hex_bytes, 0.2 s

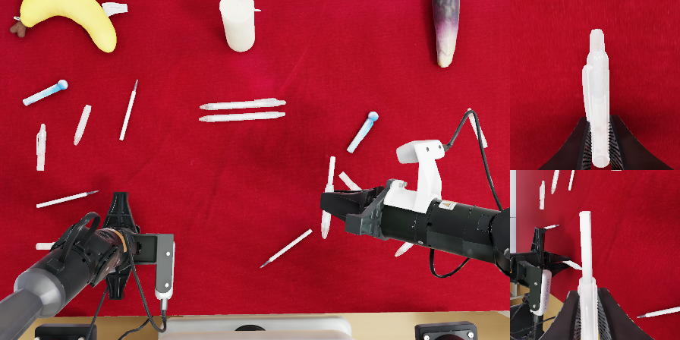R 98 643 -8, -79 58 19, 61 78 13, 10. L -214 833 -81, -1 100 -2, -3 -2 -100, 10. Camera 853, -1 100 5, 100 1 0

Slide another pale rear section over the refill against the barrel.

800800800800800800FFF8FF71F6FE7E987F687FFF
